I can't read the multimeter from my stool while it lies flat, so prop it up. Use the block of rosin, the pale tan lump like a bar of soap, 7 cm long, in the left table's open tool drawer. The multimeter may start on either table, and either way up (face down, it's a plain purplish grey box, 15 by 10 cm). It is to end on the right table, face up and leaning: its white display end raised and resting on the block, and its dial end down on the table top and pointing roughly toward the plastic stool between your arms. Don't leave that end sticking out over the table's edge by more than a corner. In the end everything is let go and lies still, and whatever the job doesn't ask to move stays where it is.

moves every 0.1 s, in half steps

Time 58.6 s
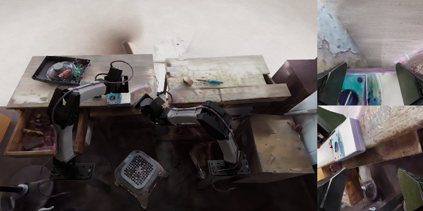C558 R478713381464552578565573481086 L444716418500572570600500500086

R416492501510552557500 L492534474486498501500
R411488511510548557500 L492534476486498501500
R418490516509544552500 L490534476487498504500
R432494518506538546500 L490534476487498504500
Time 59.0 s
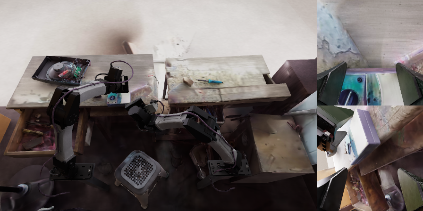C558 R463715380468543584544586473086 L444716418500572570600500500086

R448498517506532538500 L490534476487498504500
R459500513505528529500 L492534476486498501500
R466504508504524523500 L492534474486498501500
R473510503503520517500 L492534476487498502500
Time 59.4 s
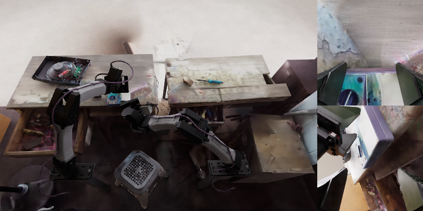C558 R455714383469538587527591470086 L444716418500572570600500500086

R480516498504516511500 L490534476487498504500
R486520498503514507500 L490534476487498504500
R488520498503514505500 L492534476487498504500
R486518498503514505500 L492534476486498501500
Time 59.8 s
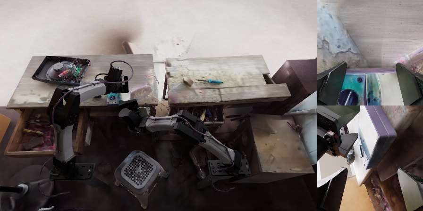C558 R452715384470536588522593469086 L444716418500571570600500500086

R486516498503514505500 L492534476486498501500
R489518494503512505500 L492534476487498502500
R497520493502510500500 L490534476487498504500
R501518492502510498500 L490534476487498504500
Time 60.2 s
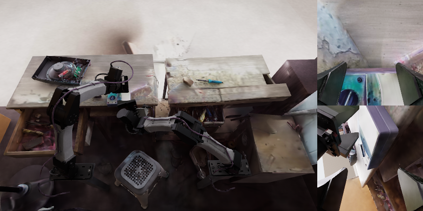C558 R449715384471536589518593469086 L444716418500571570600500500086

R503516494502510498500 L490534476487498504500
R501514494502508498500 L490534476487498504500
R501516494502508498500 L492534476487498502500
R501516492503508496500 L492534476486498501500
